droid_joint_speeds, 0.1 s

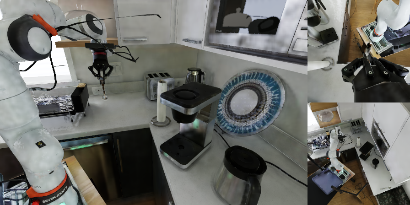R joints 10 -5 25 -99 -11 66 -30, 357 183 350, -29 -45 -84, -88 48 5, 15. Camera 26 -571 601, 61 66 -44, 72 -69 -2

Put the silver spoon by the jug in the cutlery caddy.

[0.14, 0.56, 0.00, 0.71, 0.32, -0.45, 0.77, 1.00]
